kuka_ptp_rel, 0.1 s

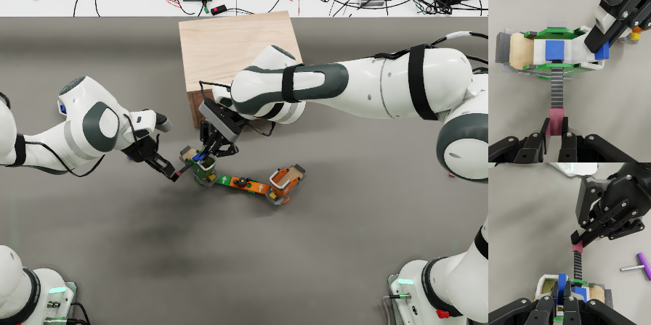R joints 23 34 28 -104 41 136 -119, 349 77 138, -40 56 -73, 72 68 13, 9. L joints 15 4 -52 -146 -52 142 44, 300 172 111, -27 -47 -84, -55 -64 53, 17. Camera -60 -3 1028, 40 -3 -92, -3 -100 2

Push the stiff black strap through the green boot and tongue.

R: GRIP(0.0)
L: PTP_REL {A1 -0.03, A2 0.27, A3 0.03, A4 0.18, A5 0.30, A6 0.13, A7 -0.22}
L: GRIP(0.0)
